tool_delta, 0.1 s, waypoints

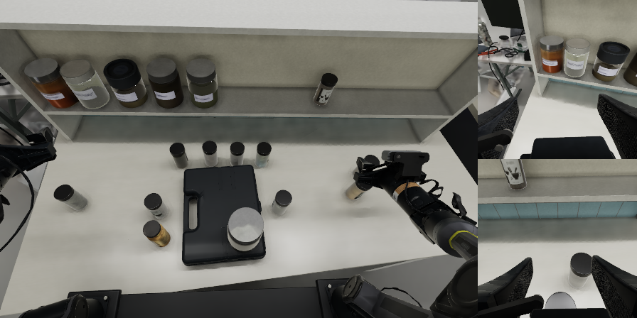R 380 539 322, -1 49 87, 100 -2 2, 69. L -410 385 265, -27 41 87, 96 -1 29, 96. Camera 694, 3 86 52, 100 -3 0

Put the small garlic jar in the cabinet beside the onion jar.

R462521467511503497501 L500501500499500501500
